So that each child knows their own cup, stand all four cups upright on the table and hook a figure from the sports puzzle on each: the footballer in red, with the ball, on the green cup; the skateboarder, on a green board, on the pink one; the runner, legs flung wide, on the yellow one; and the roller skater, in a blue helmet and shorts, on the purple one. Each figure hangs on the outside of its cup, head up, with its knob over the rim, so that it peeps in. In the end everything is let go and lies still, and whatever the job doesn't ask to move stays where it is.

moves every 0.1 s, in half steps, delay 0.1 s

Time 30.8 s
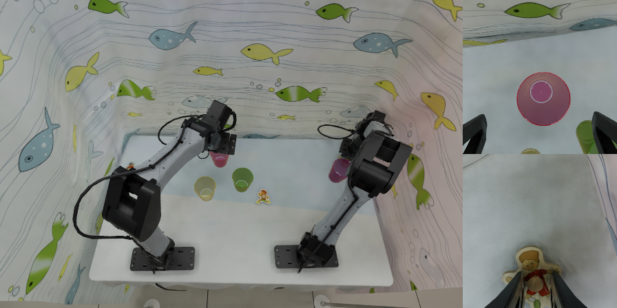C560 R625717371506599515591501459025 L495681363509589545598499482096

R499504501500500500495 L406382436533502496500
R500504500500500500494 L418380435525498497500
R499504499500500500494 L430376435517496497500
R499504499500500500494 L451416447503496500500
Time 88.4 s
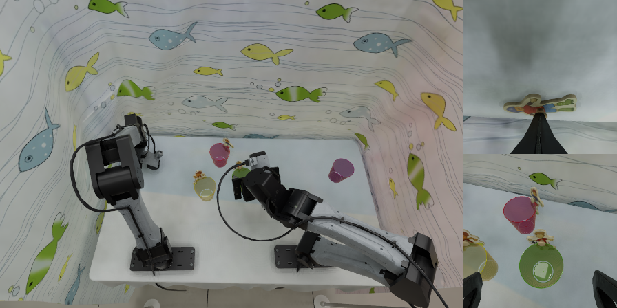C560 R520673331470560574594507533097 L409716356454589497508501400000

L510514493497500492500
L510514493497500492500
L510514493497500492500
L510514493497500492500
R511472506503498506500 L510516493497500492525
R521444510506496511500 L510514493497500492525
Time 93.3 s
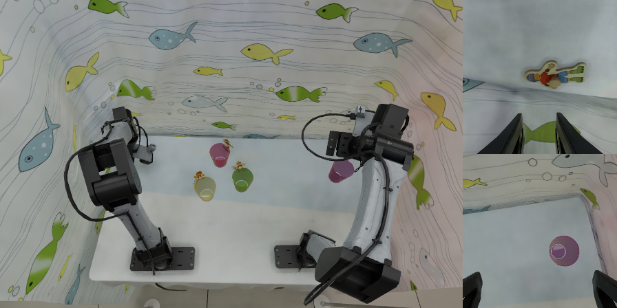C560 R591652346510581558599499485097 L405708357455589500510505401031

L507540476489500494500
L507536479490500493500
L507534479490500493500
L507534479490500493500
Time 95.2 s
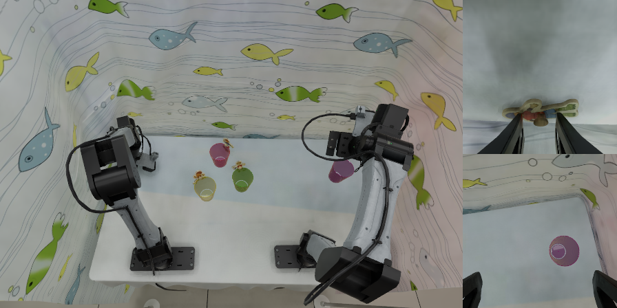C560 R591652346510581558599499485097 L406718354458590495509499400031

hold
hold
L500502497500500500495
L500502497500500500495
L500502497500500500494
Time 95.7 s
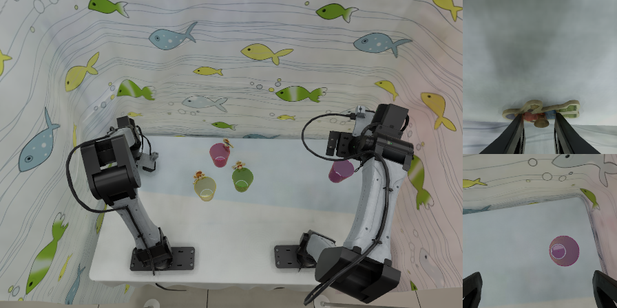C560 R591652346510581558599499485097 L406718354458590495509499400028

L501502496500500500494
L503502497500500500494
L503502497500500500494
L503502500501500499494
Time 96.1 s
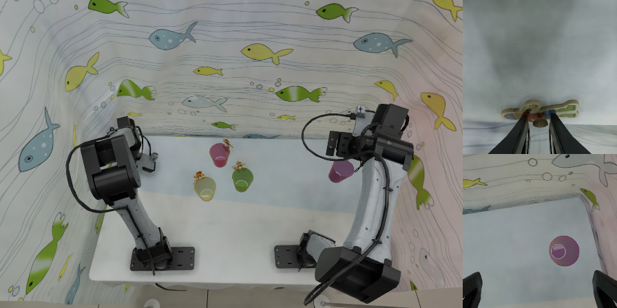C560 R591652346510581558599499485097 L405718354457590495509499400020

L503502500500500497494
L504502499500500497494
L504502501500500497495
L506502500500500497495
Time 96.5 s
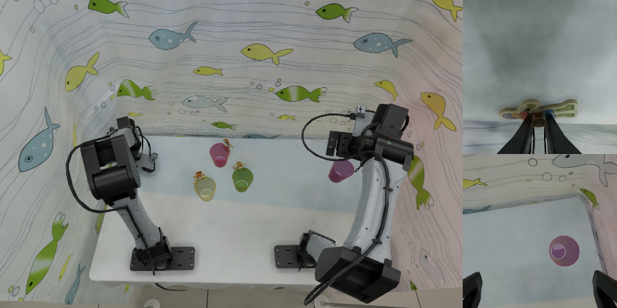C560 R591652346510581558599499485097 L405718353456590495510499400012

L504502501500500497495
L506502500500500497495
L504502501500500497507
L504502501
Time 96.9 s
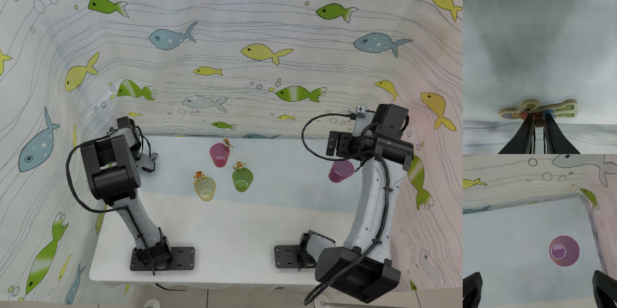C560 R591652346510581558599499485097 L405718353456590495510499400011

L504502501
L504502501
L504502501
L504502501
L503502503
L503502503
L503502503
L503502503
L503500503
L503500503
L503500503
L496460521510500501500
L489418540518500504500
L489386540521498507500
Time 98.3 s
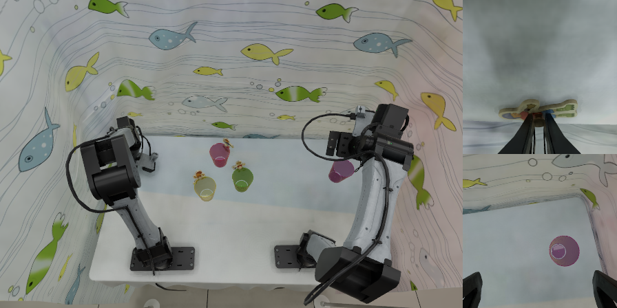C560 R591652346510581558599499485097 L406718354459591495509498400011

L477358539524496513500
L486326528524494518500
L497310520523494520500
L527310504521498518500
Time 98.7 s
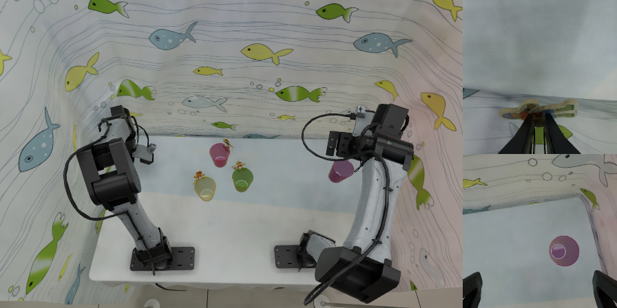C560 R591652346510581558599499485097 L408703355463593496510500400011

L552316499520504517500
L583336490518514516500
L599352486518520516500
L615374482518528516500
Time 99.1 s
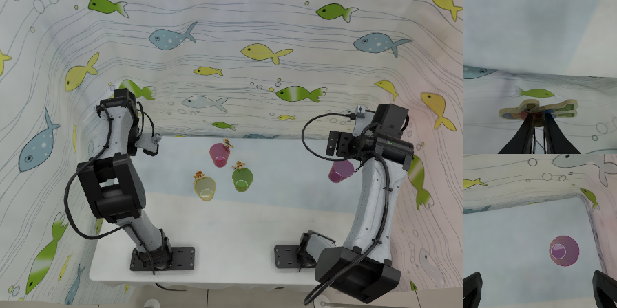C560 R591652346510581558599499485097 L421682352463593498503500400011

L620390482520532514500
L626408482518536513500
L629420482520538511500
L632440488518540510500
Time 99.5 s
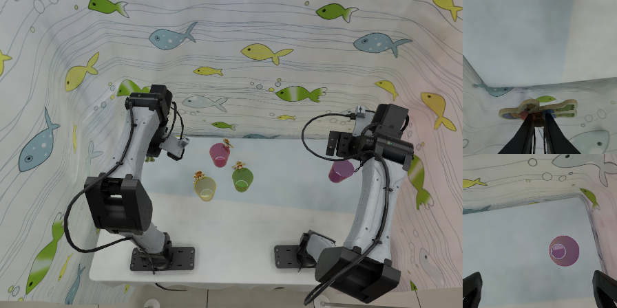C560 R591652346510581558599499485097 L445671347464593506479498402011

L633452489518542510500
L633464492517540509500
L636472495518540507500
L636488501518536507500
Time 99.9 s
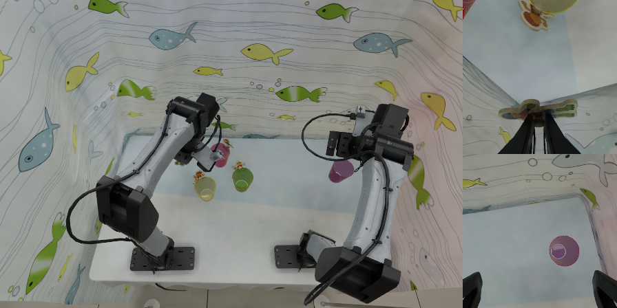C560 R591652346510581558599499485097 L471669343468593516452498412011

L636498503517534506500
L636506506517530506500
L637510511520528503500
L639520515521528502500
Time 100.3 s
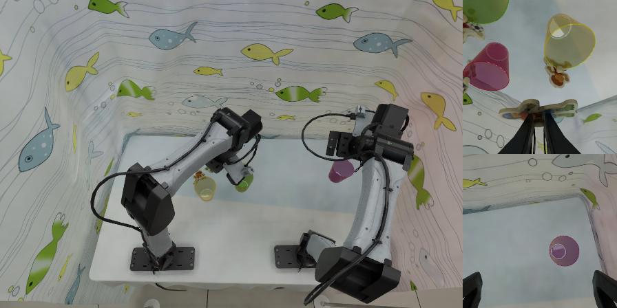C560 R591652346510581558599499485097 L495675339470593521434495425011

L637526516520526500500
L636536518520524500500
L634542519520522500500
L629552519518520499500
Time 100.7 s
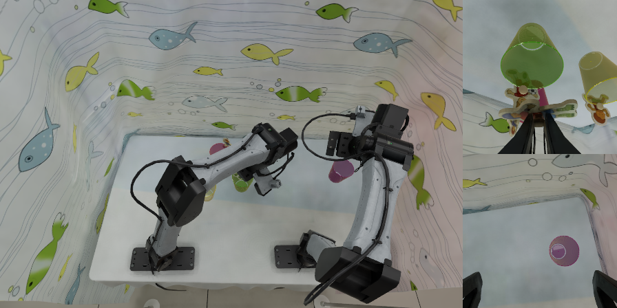C560 R591652346510581558599499485097 L518686339473593525422495437011

L624558520520518497500
L612570522520514497500
L603578522518512499500
L569580519517508500500
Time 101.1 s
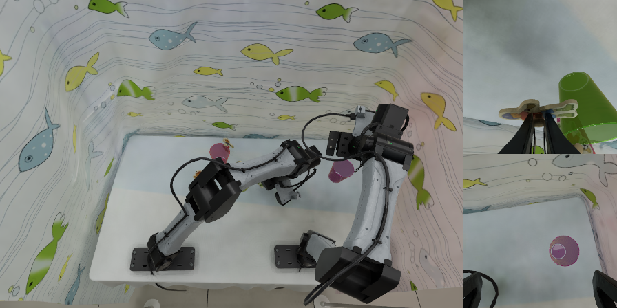C560 R591652346510581558599499485097 L538703338476593528416495446011

L541578519517506500500
L521544518517502500500
L506524517517502503500
L504504516517502503500
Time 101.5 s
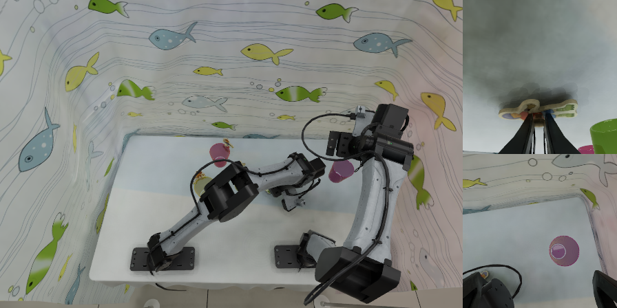C560 R591652346510581558599499485097 L545717339478593529415496448012

L503496514516502501500
L500494514514500503500
L500494514514500503500
L500494514514500503500
L500494514514500503500
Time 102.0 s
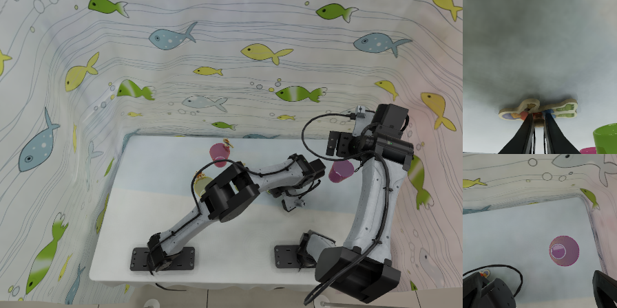C560 R591652346510581558599499485097 L545718339478593530415497448012

L499496510511500503500
L497496508508500503500
L497494508507500501500
L497494508
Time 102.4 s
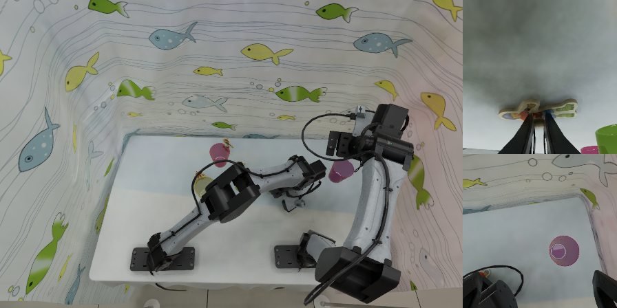C560 R591652346510581558599499485097 L546718340478592533415498448012

L499494504
L500494503
L501494501
L501496501
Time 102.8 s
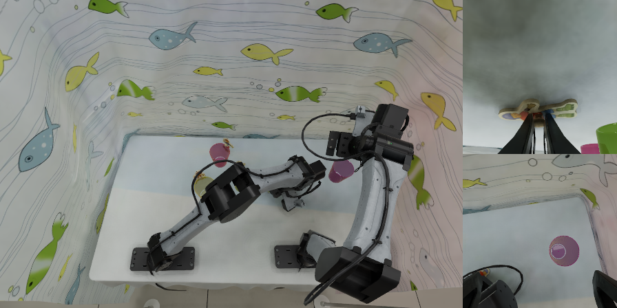C560 R591652346510581558599499485097 L545718340477591535415499448012

L501496501
L501496501
L500496500
L501496501
L500496500
L500496500
L500496500
R500500500500500500495 L500496500500500500520
R500500500500500500495 L500496500500500500520
R501500501500500500494 L501496499500500500511
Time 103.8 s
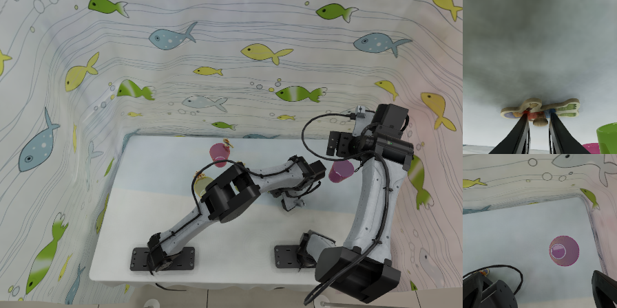C560 R591652346510581558599499485094 L545718341477591536415499448025

R500500500500500500494
R500500500500500500494 L510452501503488486500
R500500500500500500494 L518408504506476472500
R500500500500500500494 L501384499509452458500
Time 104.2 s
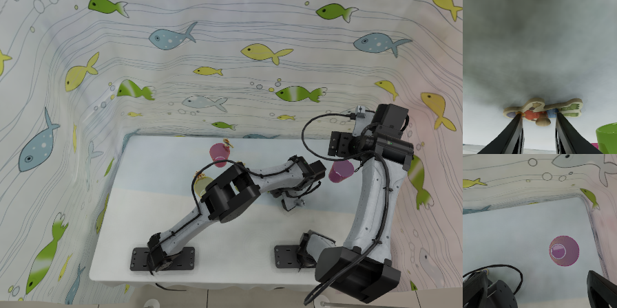C560 R591652346510581558599499485086 L545717340477591536416500446031

R500500500501500501494 L484370496510432445500
R500500500500500500494 L463380491507422439540
R500500500500500500494 L445406493502418442540
R487518501493518510494 L439430501499416442540
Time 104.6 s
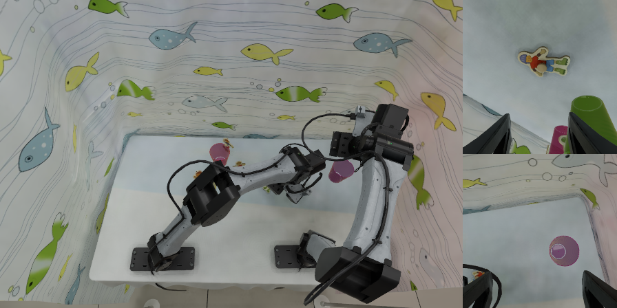C560 R591652346510581558599499485077 L542699338489592536437522425061

R476538501487538518494 L439438501499416442528
R438556511476552535494 L438442500497416441516
R412568519464562547494 L441444500497418441500
R398580519452566554494 L439448501496418439500
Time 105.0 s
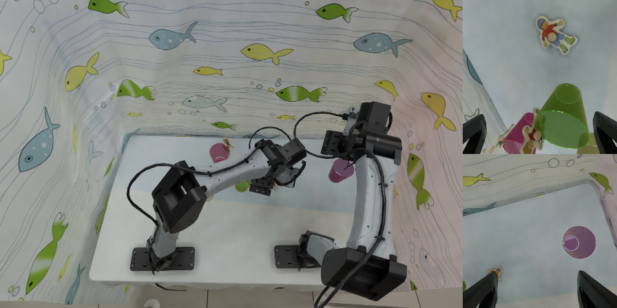C560 R584658347507586550596508473069 L532690338500593536480535409098

R397574515447568549494 L436452501495418441500
R394564507446568548494 L434456501493418439500
R387560499443566551494 L435456503493420439500
R384572485439562549494 L434458504492420441500
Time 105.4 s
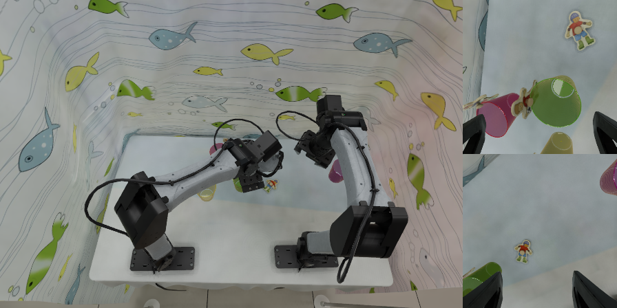C560 R567673347494598517581515444060 L521683339512591540529535411098

R383584475433560549494 L434458504492422441500
R405602470436550541494 L431458507493422439500
R428620461438544534494 L428458507493424439500
R456608479460530522494 L417450512497430446500
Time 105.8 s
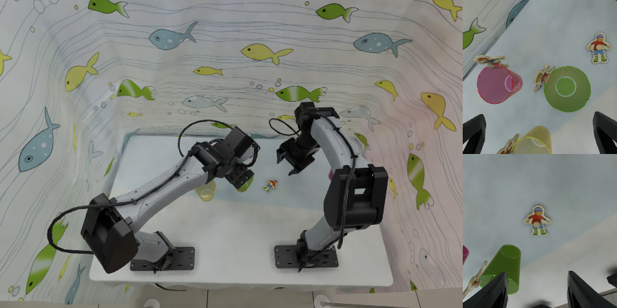C560 R553690345473596489560508421052 L510676340521586546570520431098

R473588496480518514494 L408446515502436453500
R484548501491510508494 L394418524509442466500
R490524496493506504494 L382396529510446476500
R492510494493504504494 L384396522506454486500
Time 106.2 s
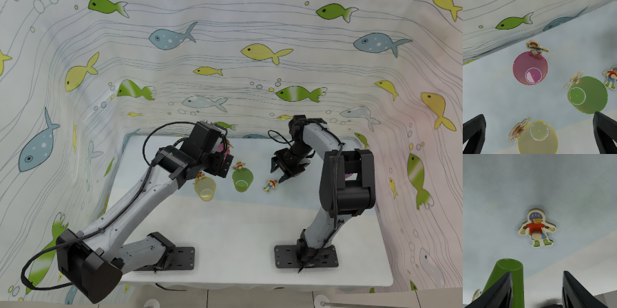C560 R550703344466592483553504415043 L492666343520581556592504461098

R493508496494502503494 L395392519507460490500
R494508494494502503494 L425436507500472494500
R496508496493502501494 L452474503496482499500
R496508496494502500494 L479490501496490499500
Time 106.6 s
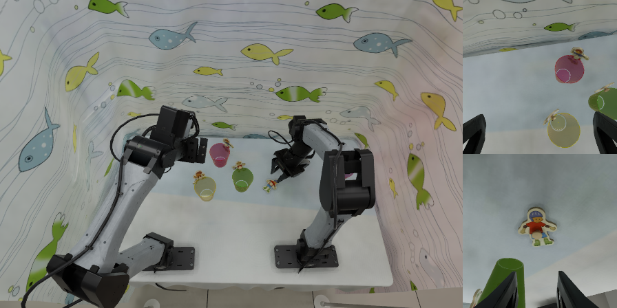C560 R550703344465592483552504415036 L476656345509580559598502482098

R497506497497500500495 L492488503
L499484507
L499484507
L499484507
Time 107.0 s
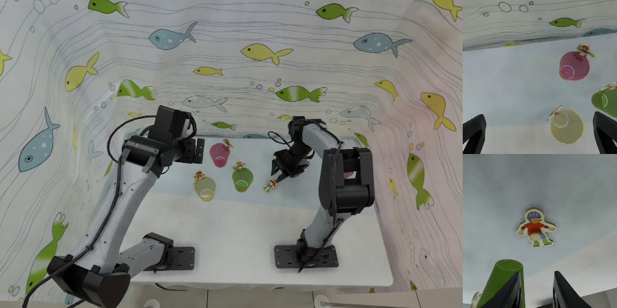C560 R550704344464592481551502414029 L474656345507582557599502485098

L499484507
L499486507
L499490504
L501496501
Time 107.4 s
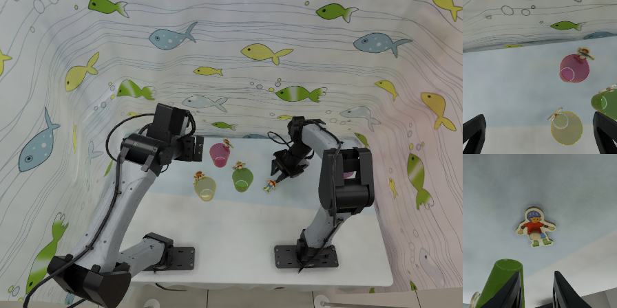C560 R549704343464592481551502414029 L473655345507581558599502486098

hold
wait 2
R496522496497498500500
R492546491
R493552493
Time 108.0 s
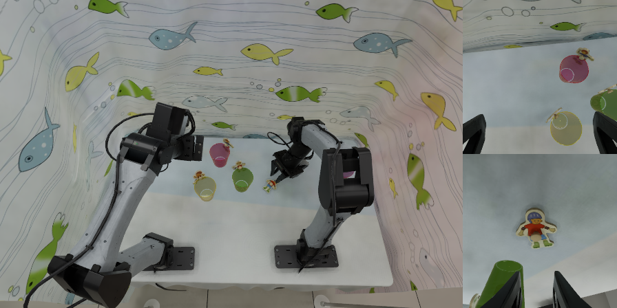C560 R549704344464592481552503414029 L474654346507581558599501486098

R496542496497498500500
R499528501
R500522503
R500520500
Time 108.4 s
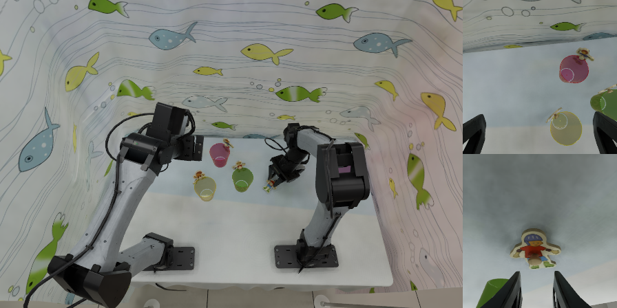C560 R548713343465591480553502415029 L474654346507581558599501486098

R500520500
R500520503
R500520503
R500514503
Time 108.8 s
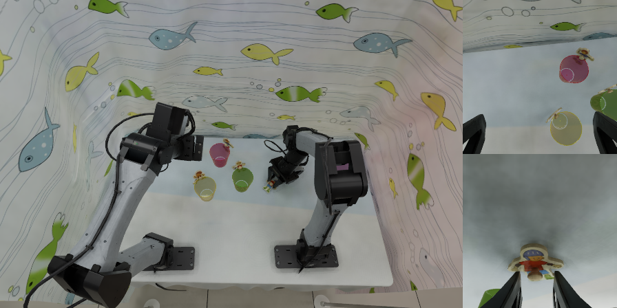C560 R548716343465591480553502415029 L474654346507581558599501486098

R500506500
hold
hold
R500504500500500500495
R500504500500500500495
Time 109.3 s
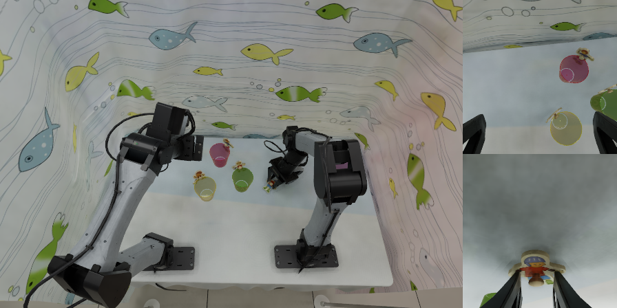C560 R548717343465591480553502415028 L474654346507581558599501486098

R500504500500500500494
R501504501500500500494
R501502501500500500494
R503502500501500499494
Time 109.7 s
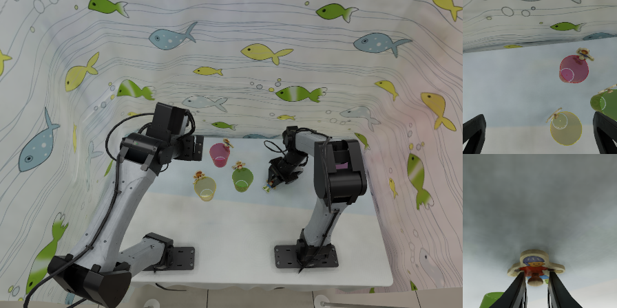C560 R548717343464591480553502415020 L474654346507581558599501486098

R503502500501500499494
R503502500501500499494
R501502501501500499494
R503502500501500499495
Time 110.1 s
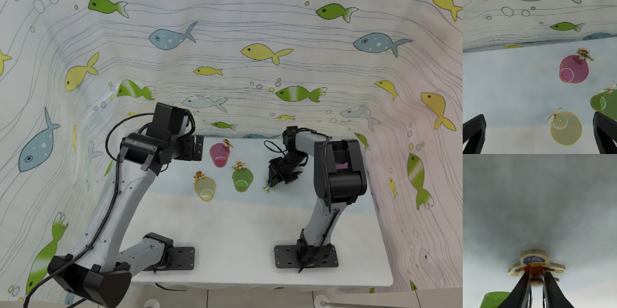C560 R547717343463591480553503415013 L474654346507581558599501486098

R503502500499500499495
R504502499499500499495
R503502500500500497495
R503502500500500497507
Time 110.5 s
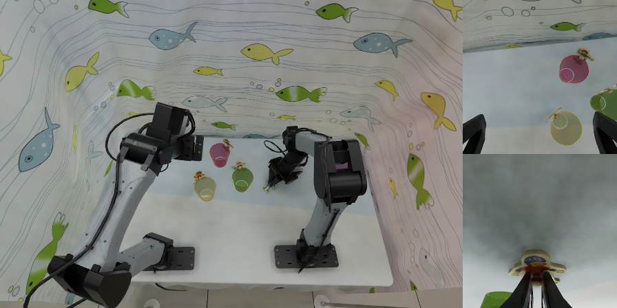C560 R547717344463591480553503415011 L474654346507581558599501486098

hold
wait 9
R508470517510498493500
R515436535521498487500
R558406536531496466500
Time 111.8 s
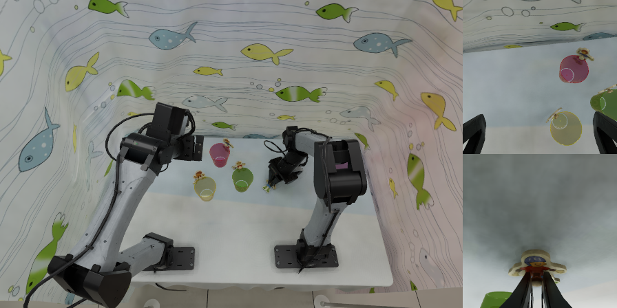C560 R547717344463591480553503415011 L474654346507581558599501486098

R596378537541494451500
R624366537550492439500
R641370535553492434500
R650384518547490431500
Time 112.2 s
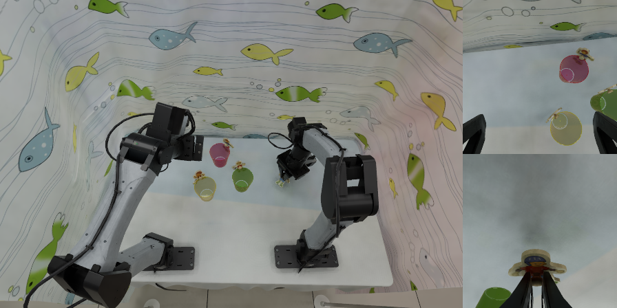C560 R560703345489599494557501418011 L474654346507581558599501486098

R650394501543488429500
R647402492538486431500
R644410487534484432500
R640418494533484439500
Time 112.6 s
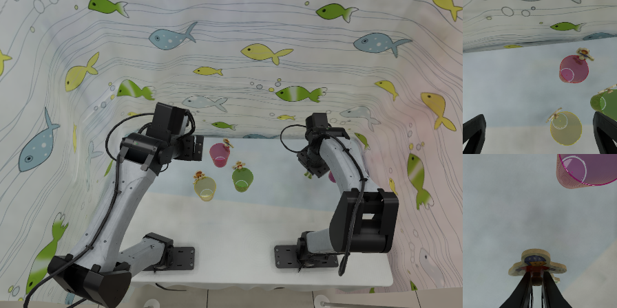C560 R581689346523596517560500420011 L474654346507581558599501486098

R634424496531486444500
R615448499527492456500
R593472498523498466500
R557504500514498480500
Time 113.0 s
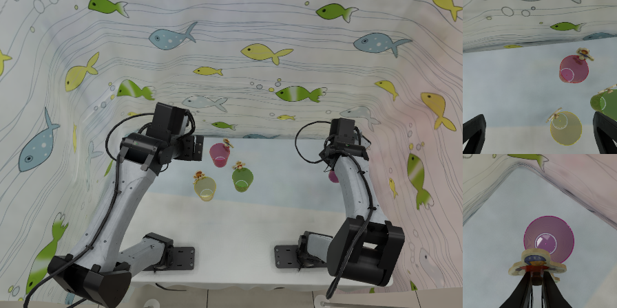C560 R601680348547580537561501421011 L474654346507581558599501486098

R528524500507498490500
R510514499503496494500
R504502496
R504490496
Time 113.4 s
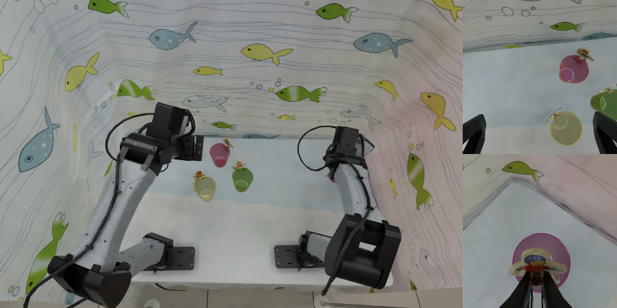C560 R606685349552575541561500421011 L474654346507581558599501486098

R504486499
R504486499
R504486499
R504488499
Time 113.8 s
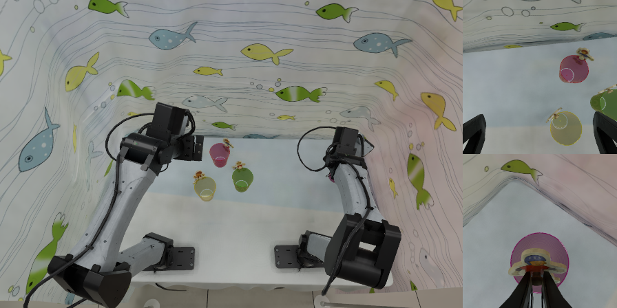C560 R606685348552575540562499421011 L474654346507581558599501486098

R501488501
R499488501
R499490501
R499492501
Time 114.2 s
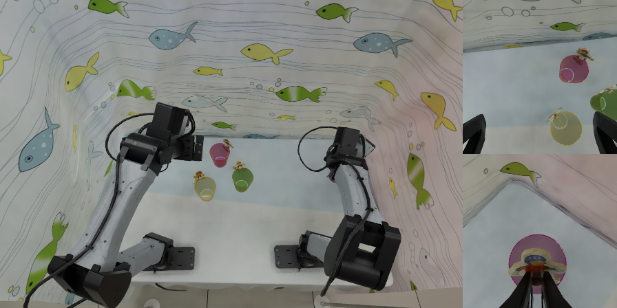C560 R606684348553575540562499421011 L474654346507581558599501486098

R499496501
hold
hold
hold
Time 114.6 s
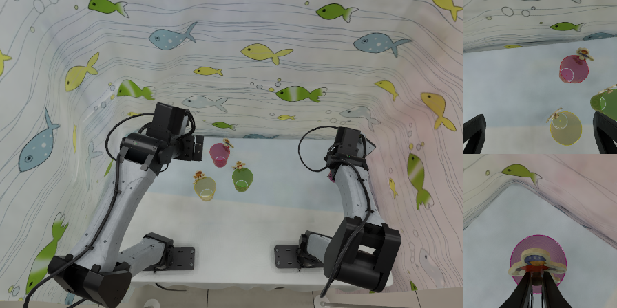C560 R606684348552575541562500422011 L474654346507581558599501486098

R520506503499498487500
R540514503497496475500
R559512523511498463500
R569514536520500460500
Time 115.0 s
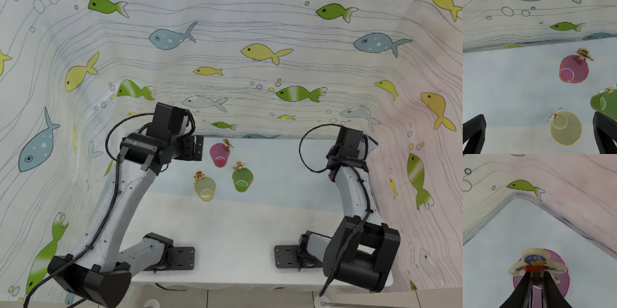C560 R609682351555570546563501422011 L474654346507581558599501486098

R558522530513502470500
R542542512497504486500
R521552499490504493500
R510552493492504497500
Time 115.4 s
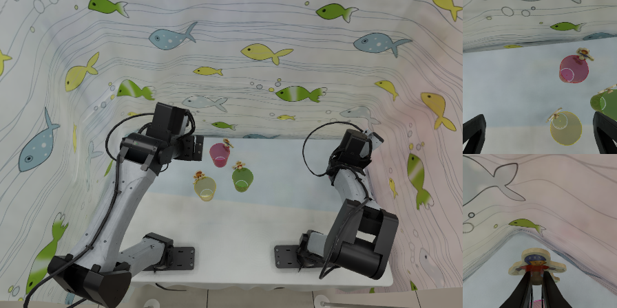C560 R618681358566551555563503422011 L474654346507581558599501486098

R499558484490504499500
R494562480492504500500
R487560479492504500500
R482560476492504500500
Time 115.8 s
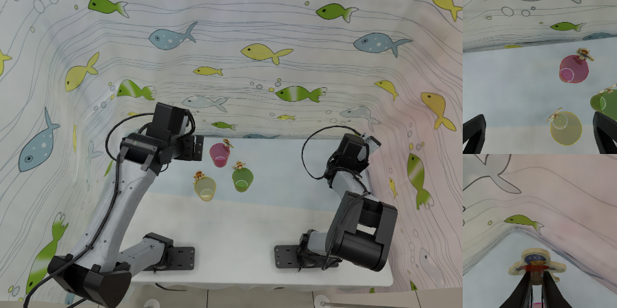C560 R619687357567549555562502422011 L474654346507581558599501486098

R482552479493502501500
R482548484493502501500
R487540490496502501500
R489536494
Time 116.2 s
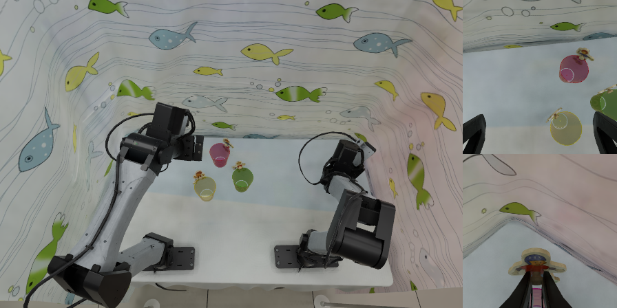C560 R617691355568550554562501422011 L474654346507581558599501486098

R492530491
R492526491
R493524493
R493522493
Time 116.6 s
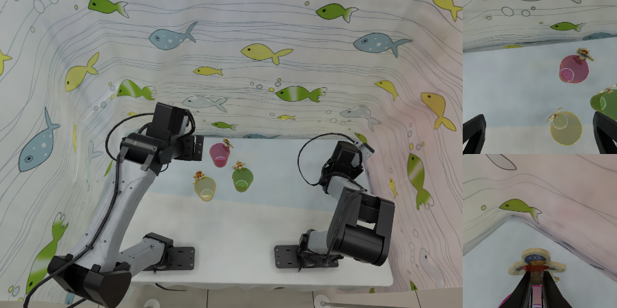C560 R617693355568550554562500422011 L474654346507581558599501486098

R493522493
R496518493
R499510496
R499504499
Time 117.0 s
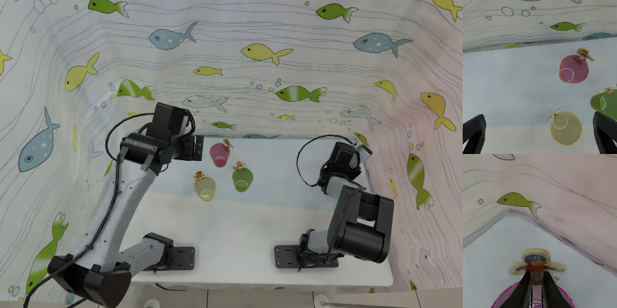C560 R616695355568551553562500421011 L474654346507581558599501486098

hold
hold
hold
hold
R500500500501500499514
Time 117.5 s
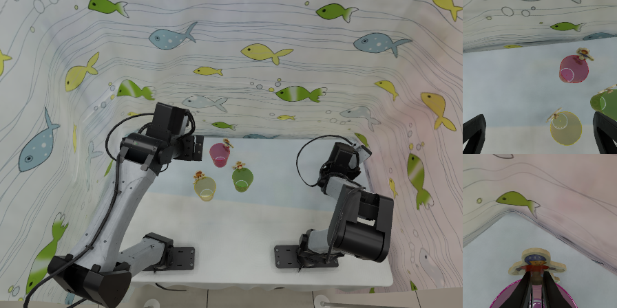C560 R616695354568551553561500421011 L474654346507581558599501486098

R500502500501500499514
R499480499508500497508
R499458496514500494500
R487420499520494494500
